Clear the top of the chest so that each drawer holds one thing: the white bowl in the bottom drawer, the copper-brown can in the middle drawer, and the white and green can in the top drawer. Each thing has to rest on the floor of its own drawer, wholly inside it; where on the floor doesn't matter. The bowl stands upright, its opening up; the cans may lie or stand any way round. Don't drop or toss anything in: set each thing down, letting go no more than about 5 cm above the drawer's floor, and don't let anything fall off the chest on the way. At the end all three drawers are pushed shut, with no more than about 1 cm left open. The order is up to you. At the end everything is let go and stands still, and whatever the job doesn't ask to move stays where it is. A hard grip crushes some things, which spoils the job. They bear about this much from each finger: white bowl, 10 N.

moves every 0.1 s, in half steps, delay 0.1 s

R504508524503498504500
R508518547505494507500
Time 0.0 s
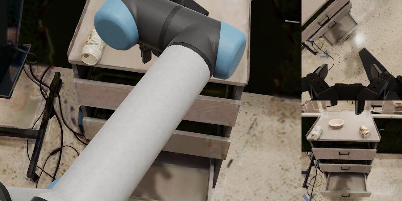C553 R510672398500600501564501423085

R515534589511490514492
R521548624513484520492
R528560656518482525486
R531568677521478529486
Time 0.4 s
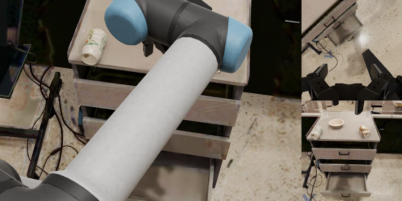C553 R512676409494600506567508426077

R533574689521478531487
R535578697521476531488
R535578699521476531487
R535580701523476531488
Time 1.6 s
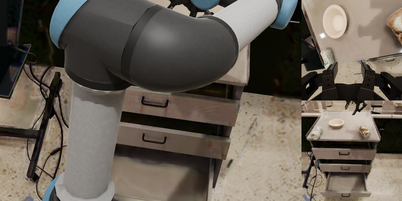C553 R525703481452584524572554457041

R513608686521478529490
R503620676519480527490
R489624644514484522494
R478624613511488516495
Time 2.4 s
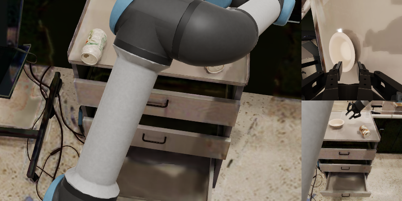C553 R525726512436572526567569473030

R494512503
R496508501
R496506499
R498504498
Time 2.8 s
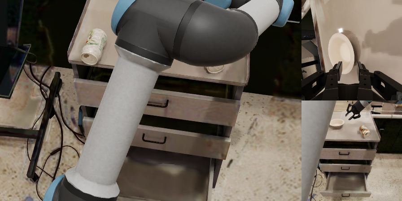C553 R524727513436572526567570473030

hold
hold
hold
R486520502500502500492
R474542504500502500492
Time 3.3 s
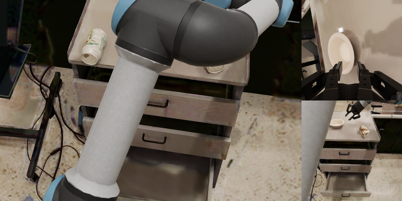C553 R524727513435572526567570473030

R459560511500502500492
R448572515
R440576520
R437576523
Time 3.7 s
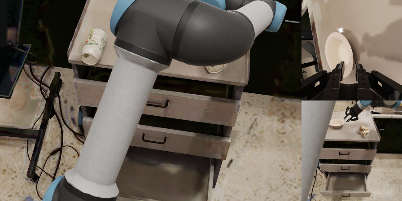C553 R519734515436572526566570473022

R441568522
R446560519
R456548515
R465536512
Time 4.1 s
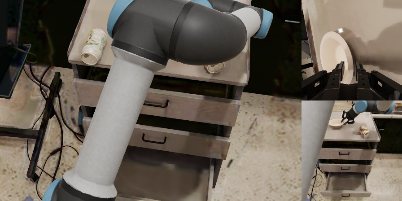C553 R512742517436572526566570473022

R477524508
R485516505
R492510501
R496506501
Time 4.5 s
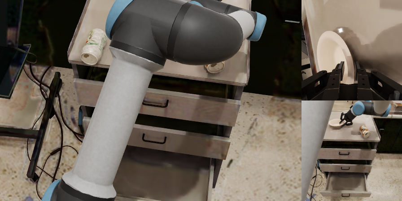C553 R509745518435572526566570473022

hold
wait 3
R500502498
R500502498
R500502498
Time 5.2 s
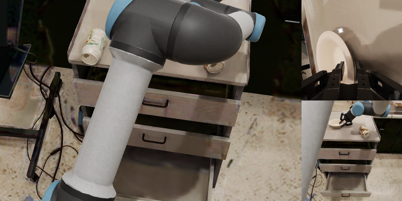C553 R509745518436572526566570473022

R500502500500500500490
R500500500500500500490
R500500500500500500490
hold
R500486500
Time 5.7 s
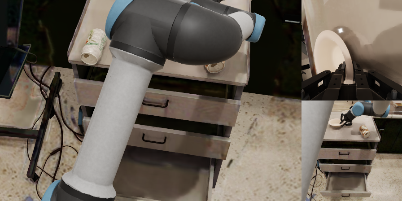C553 R509745518436572526566570472012

R500470500
R500446500
R500424500
R499398494
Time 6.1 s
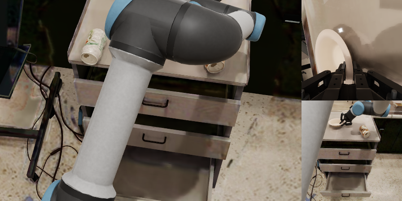C553 R509742518435572526566570472012

R500376488
R498370478
R497372468
R497402472
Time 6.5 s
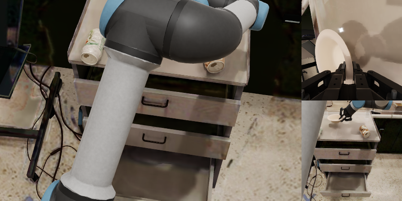C553 R508730516435572526566570472012

R499430480
R502456488
R503472493
R504480497
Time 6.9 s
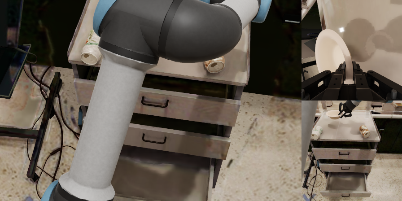C553 R508723513435572526566570472012

R504484499
R504488499
R504492499
R504496499
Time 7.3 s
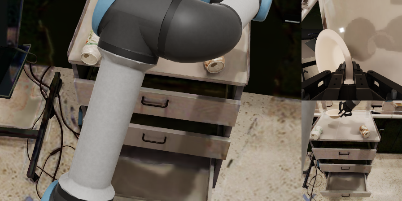C553 R508721513435572526566570472012

hold
hold
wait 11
R493502473
R489500445
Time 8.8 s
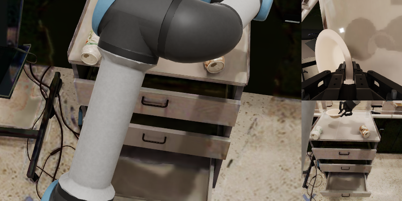C553 R508721513436572526566570472012

R478498394500502500500
R473492350502504500500
R465490315502506500500
R461488292502508498500
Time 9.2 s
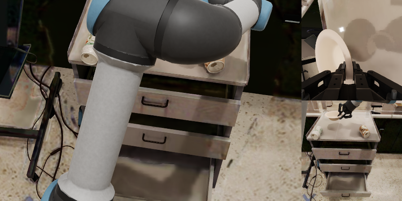C553 R506722500436572526566570471012

R459488276502508498500
R458488270502508498500
R457494266502508500500
R455500266502508500500
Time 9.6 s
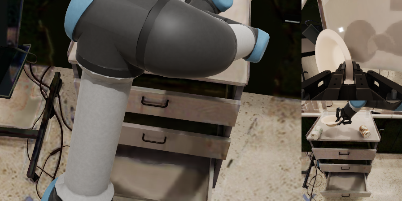C553 R501721473437572529565569469012

R456530274502506500500
R458558282502506500500
R463606316
R471646347
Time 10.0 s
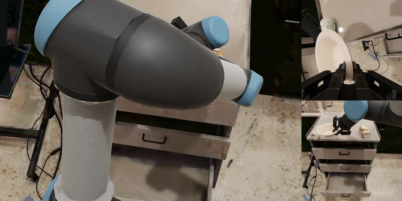C553 R496726446437572530564570468012

R478682394
R487704431
R491720459
R496728476
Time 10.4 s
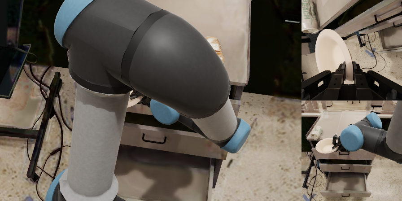C553 R493749434438572531564570468012

R498732486
R499736492
R499738496
R500738498
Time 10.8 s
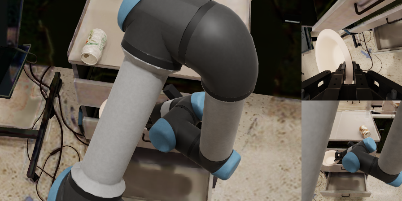C553 R493777432438572531564570467012

R500740498
R500740498
R500740500
R502740500
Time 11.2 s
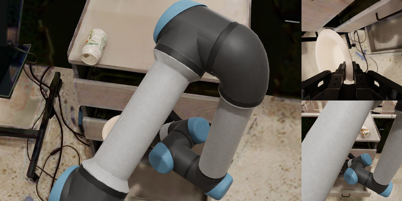C553 R493806432438572531564570467012

R502740500
R502740500
R502740502
R503740506
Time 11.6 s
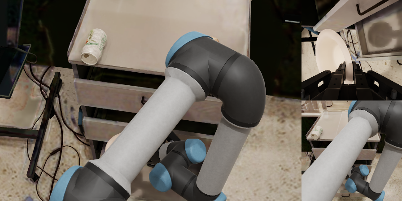C553 R493835432438572531564570467012

R505738519
R508736533
R509730555
R512726571
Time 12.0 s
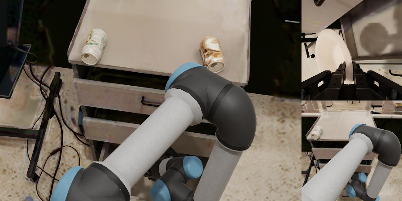C553 R494867436438572531564569468012

R513716581
R514708585
R513692581
R510678575
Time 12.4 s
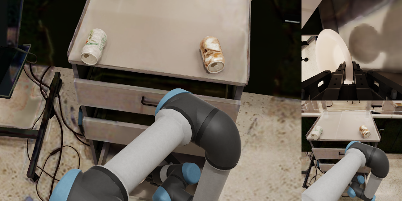C553 R496890444438572531564569468012

R507644556
R504616538
R502586522
R500564512
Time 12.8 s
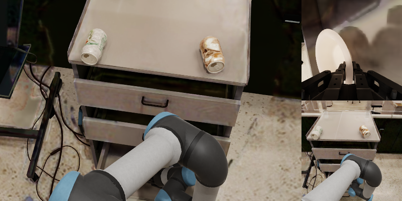C553 R497908450438572531564569468012

R499540508
R499524506
R499512504500502500510
R499504504500502500510
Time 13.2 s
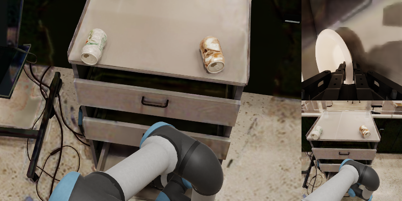C553 R497913451438572531564569467012

R501500504500502500510
R501500504500502500510
R501498504
hold
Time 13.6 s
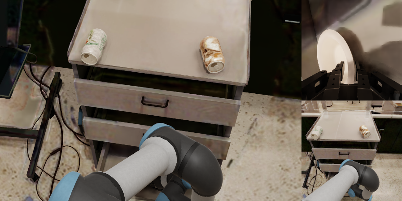C553 R497913451438572532564569467022

hold
hold
R517480493
R534462484
R553430467
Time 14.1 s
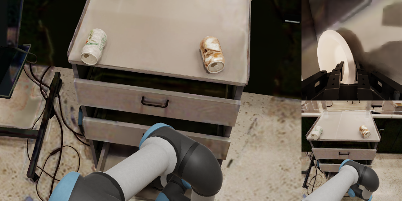C553 R497912450438572532564569466022

R569402454
R579376424
R583356401
R583370365
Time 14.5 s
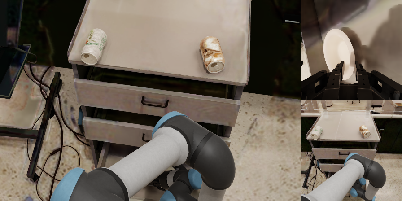C553 R505900444438572532564570466022

R582388336
R578420311
R575446295
R570486312500494478500
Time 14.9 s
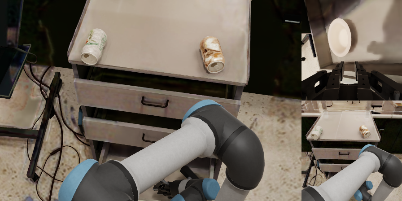C553 R515888424438572532564569466022

R564516335497488456500
R552548388496480430500
R541570432493476410500
R532580470491474398500
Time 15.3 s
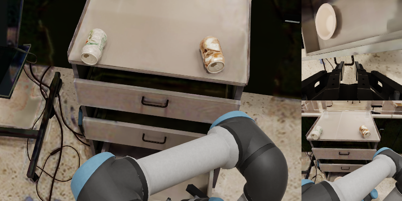C553 R522892406452583528578555470022

R525584494493474394500
R522574513494476404500
R520564525496480417500
R515542532500486441500
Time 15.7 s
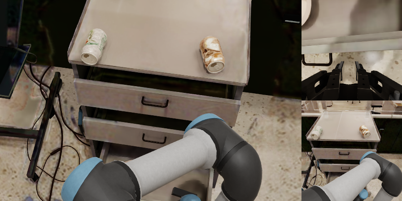C553 R525903406492597521597513480022

R512526537502492461500
R510514537502496477500
R508508537504498489500
R509504543507500493500
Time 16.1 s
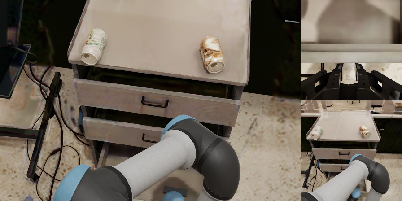C553 R526905410503597522598501482022

R510502551510500496500
R515500579517500495500
R519500604526500496500
R523498628534500494500
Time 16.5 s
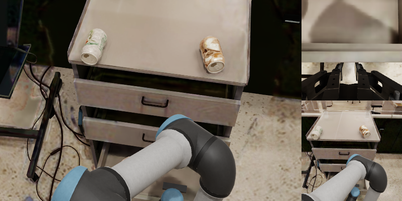C553 R528905417505596527598500482022

R528498645539500493500
R530496655543500493500
R531494661545500491500
R530494659543500491500
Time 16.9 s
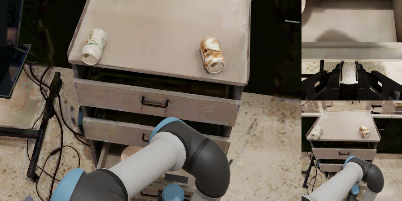C553 R531906434507590542598500482022

R530494655541500491500
R524494634533500492500
R520494610526500496500
R516494583518500497500
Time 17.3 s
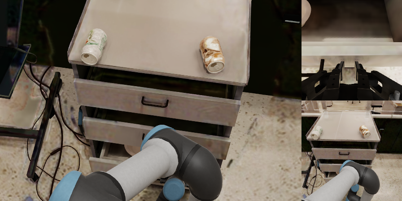C553 R534905452510582556598500482022

R512496561512500498500
R507498539508500499500
R504500524
R502500514
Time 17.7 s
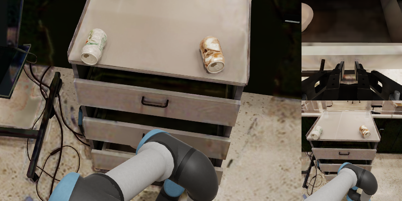C553 R535905459511579560598500482022

R501500506
hold
hold
R493484483
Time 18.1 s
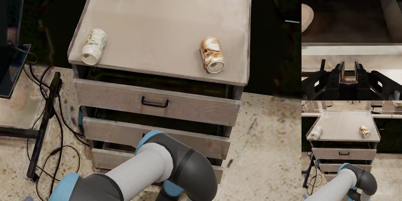C553 R535905459511579561598500482022

R484470462
R466438431499494494500
R454408406500488488500
R442376408499468470500
R436352417498450452500
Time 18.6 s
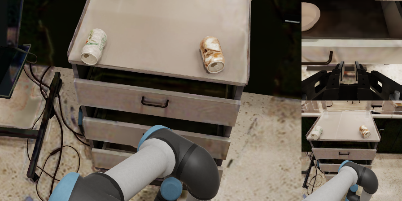C553 R530897450511578561599497485022

R435342440497436436500
R439338459498426425500
R441340473497420421500
R442342481496416417500
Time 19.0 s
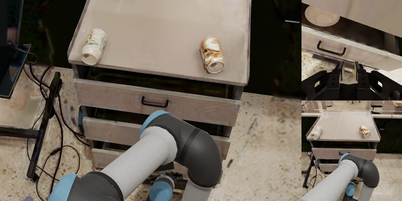C553 R521877443515575565593467516022

R443344485496416417500
R441344487498416415500
R445346497498416415500
R448348505498414415500
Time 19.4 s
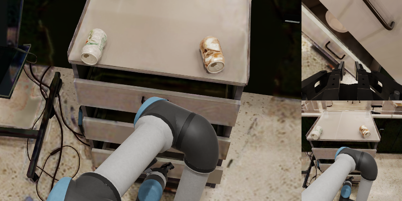C553 R515861441516571569570442543022

R461360537498416417500
R472370565496418417500
R488418589497436436500
R501464601498454454500
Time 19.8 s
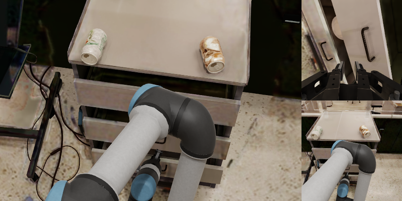C553 R510844447514565574525425561022

R508502596499472472500
R512526585499484484500
R513532569501492492500
R511530553
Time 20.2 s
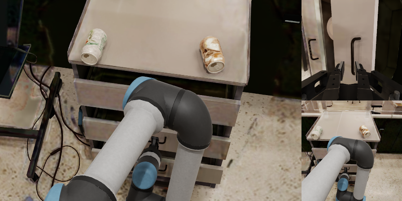C553 R510845457513564576513423563022

R508524533
R505516519
R504510510
R503506504
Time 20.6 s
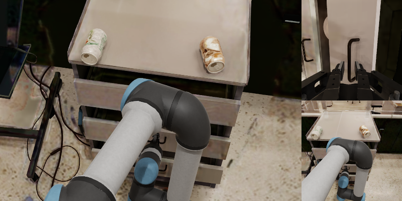C553 R511848461513564576511423563022

R502504500
R502504500
hold
hold
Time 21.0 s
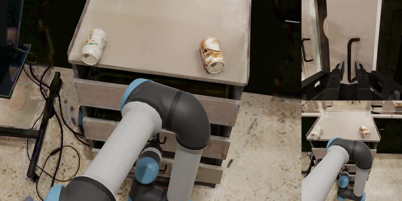C553 R511848461513564576511423563022

R500500498500500500492
R499496496500500500492
R499496494498500500492
R498496490
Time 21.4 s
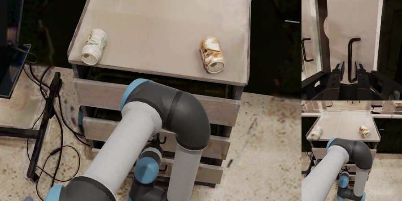C553 R511848461513564575511423563015

R498496486496500501500
R497494484
R498494476492500501500
R497496468490500502500
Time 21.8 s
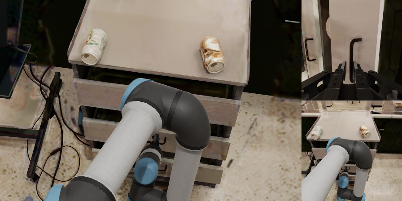C553 R511848459513566574511425565014

R494496450484500503500
R489496435480500503500
R485496411472502505500
R482498391466502506500
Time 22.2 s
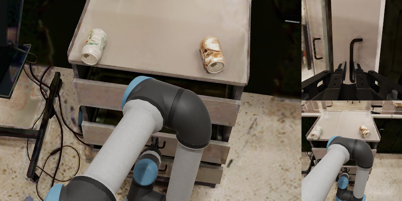C553 R510848453512571570512429570014

R479498372461502507500
R476498356457500507500
R475498348455500509500
R474498344453500510500
